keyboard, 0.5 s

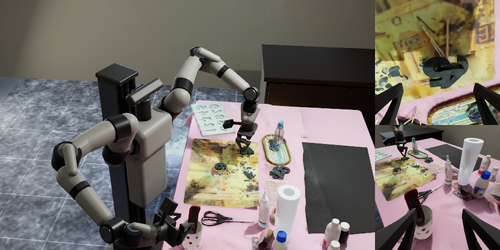R -9 1051 994, 70 27 66, 69 -1 -72, 57. L 268 1218 1630, 2 100 6, 37 -6 93, 89. Base. Camera 1285, 0 56 83, 100 0 0

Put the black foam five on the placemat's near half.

L> d4 f8 s2 l2 x30
